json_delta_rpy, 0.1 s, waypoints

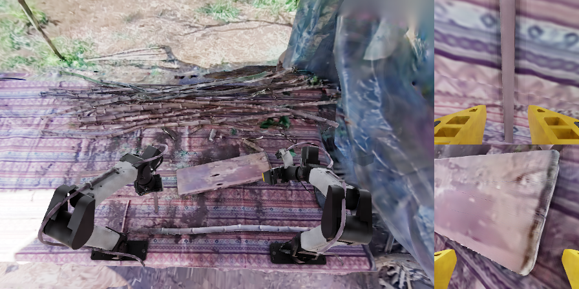R 311 -259 43, 35 60 -72, 48 -78 -41, 93. L 225 236 32, 2 -1 -100, 21 -98 1, 35. Camera -95 -19 957, 51 0 -86, 2 -100 1

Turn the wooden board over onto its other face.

{"right": {"position": {"x": 0.3, "y": 0.0, "z": 1.0}, "rotation": {"roll": 0.1, "pitch": 0.2, "yaw": 0.1}, "grip": 1.00}, "left": {"position": {"x": -4.5, "y": -1.5, "z": 22.7}, "rotation": {"roll": 1.1, "pitch": 2.0, "yaw": 0.1}, "grip": 0.53}}
